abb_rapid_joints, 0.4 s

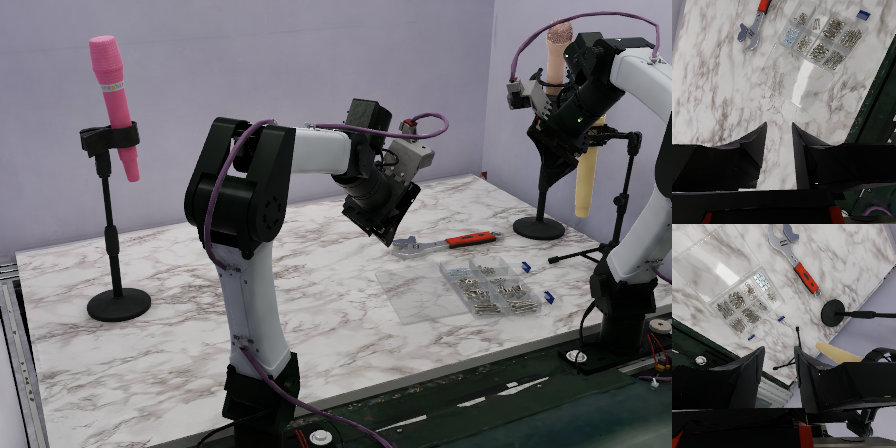R joints -14 60 71 -70 -23 -54, 226 -323 227, 56 25 -79, 64 -73 23, 43. L joints -52 79 63 -24 5 22, 239 2 168, 42 -64 -65, -91 -34 -25, 37. Camera -772 567 671, 83 -40 -39, -43 -90 0
T_ROB_R: MoveAbsJ [-14.3,60.4,71.0,-69.8,-22.7,-53.5], vmax, fine, tool0;
T_ROB_R: g_MoveTo 43.1;
T_ROB_L: MoveAbsJ [-52.0,79.4,63.0,-24.1,4.6,21.8], vmax, fine, tool0;
T_ROB_L: g_MoveTo 36.5;

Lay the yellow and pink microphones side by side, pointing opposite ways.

T_ROB_R: MoveAbsJ [-17.4,53.1,74.8,-68.7,-18.7,-42.4], vmax, fine, tool0;
T_ROB_R: g_MoveTo 50.6;
T_ROB_L: MoveAbsJ [-43.6,65.4,53.8,-15.7,2.0,18.3], vmax, fine, tool0;
T_ROB_L: g_MoveTo 39.8;
